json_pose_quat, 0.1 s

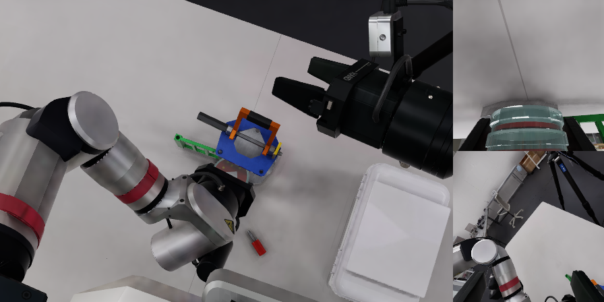R 365 -5 461, 16 94 -31, 62 -34 -71, 87. L 269 50 39, 50 -6 -87, 13 99 0, 72. Camera 165 19 1067, 15 5 -99, 33 -94 0
{"right": {"position": [0.365, -0.005, 0.461], "rotation": [0.529, -0.777, -0.226, -0.255], "gripper": 0.087}, "left": {"position": [0.269, 0.050, 0.039], "rotation": [0.259, 0.062, 0.964, -0.016], "gripper": 0.072}}

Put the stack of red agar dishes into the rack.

{"right": {"rotation": [0.529, -0.777, -0.226, -0.256], "gripper": 0.088}, "left": {"position": [0.272, 0.044, 0.039], "rotation": [0.259, 0.062, 0.964, -0.019], "gripper": 0.055}}
